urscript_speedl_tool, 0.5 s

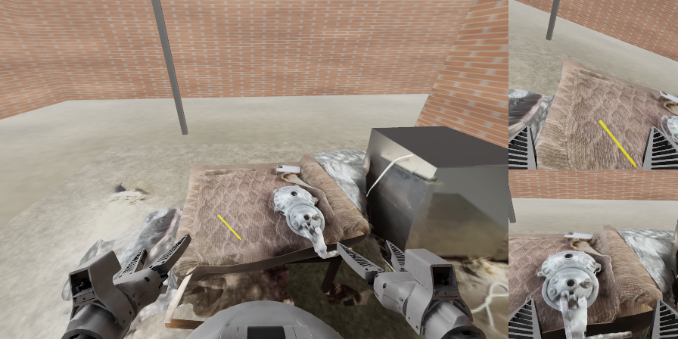R 289 443 306, -1 38 92, 100 -2 2, 119. L -239 435 304, 1 36 93, 94 -32 11, 119. Base. Camera 754, 0 54 84, 100 1 0

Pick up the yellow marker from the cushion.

speedl(in_tool([0.000, 0.000, 0.000, 0.00, 0.00, 0.00]), a=5) # right
rq_move(2) # right
speedl(in_tool([0.000, 0.000, 0.000, 0.00, 0.00, 0.00]), a=5) # left
rq_move(2) # left
set_base([0.050, 0.000, 0.000])
